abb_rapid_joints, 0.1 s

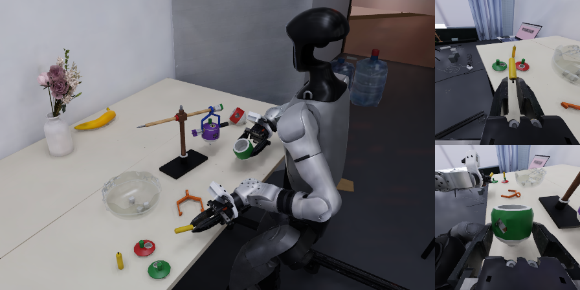R joints -10 -43 28 -21 28 15 44, 203 -7 76, 15 93 -33, 98 -19 -7, 60. L joints 29 18 -5 -26 -29 -10 65, 152 341 64, 45 86 -24, 89 -45 5, 12. Camera -264 889 718, 46 -72 -52, -84 -54 0
T_ROB_R: MoveAbsJ [-10.0,-43.4,28.2,-20.6,27.7,15.0,44.4], vmax, fine, tool0;
T_ROB_R: g_MoveTo 60.0;
T_ROB_L: MoveAbsJ [29.4,18.0,-4.7,-25.6,-29.5,-10.2,64.8], vmax, fine, tool0;
T_ROB_L: g_MoveTo 11.8;

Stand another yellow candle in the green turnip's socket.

T_ROB_R: MoveAbsJ [-4.7,-41.9,27.7,-24.5,21.2,13.1,33.7], vmax, fine, tool0;
T_ROB_R: g_MoveTo 45.5;
T_ROB_L: MoveAbsJ [32.6,16.4,-8.8,-20.7,-17.4,-23.3,59.5], vmax, fine, tool0;
T_ROB_L: g_MoveTo 0.0;
